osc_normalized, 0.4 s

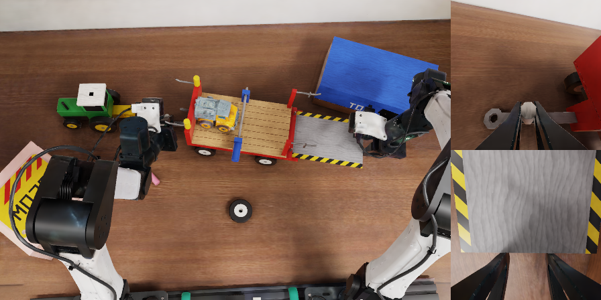R 344 -330 62, 5 31 -95, 98 -20 -2, 41. L 441 153 46, 82 -30 -48, -19 -95 26, 14. Camera 23 28 898, 36 -2 -93, -4 -100 0

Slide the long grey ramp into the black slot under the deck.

[0.058, 0.267, 0.020, -0.086, 0.018, 0.003, 0.19, -0.002, -0.001, 0.000, 0.000, 0.000, 0.000, 0.80]
